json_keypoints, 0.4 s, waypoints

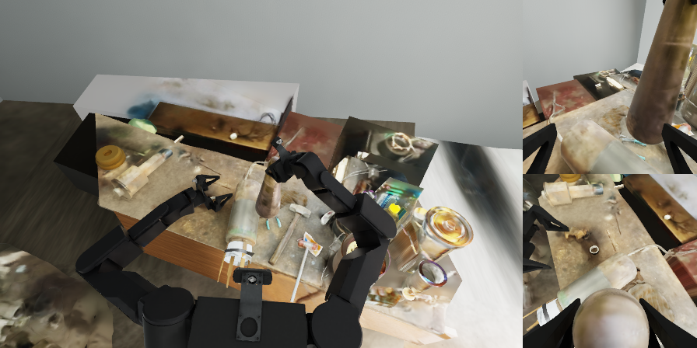R 494 -36 433, 46 58 -67, 78 -63 -2, 53. L 482 150 315, 61 -79 -10, -79 -61 3, 99. Camera -111 -26 1152, 62 3 -78, 7 -100 1
{"right": {"points": [439.1, -106.4, 513.4, 465.1, -13.3, 433.4, 522.3, -59.3, 432.1]}, "left": {"points": [409.0, 244.5, 327.5, 434.9, 113.5, 316.6, 528.9, 186.4, 313.4]}}

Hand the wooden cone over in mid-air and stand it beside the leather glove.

{"right": {"points": [440.5, -66.9, 525.5, 471.5, 22.7, 447.6, 513.8, -7.0, 447.4]}, "left": {"points": [384.3, 200.5, 342.4, 399.1, 67.3, 343.0, 499.6, 132.1, 342.5]}}
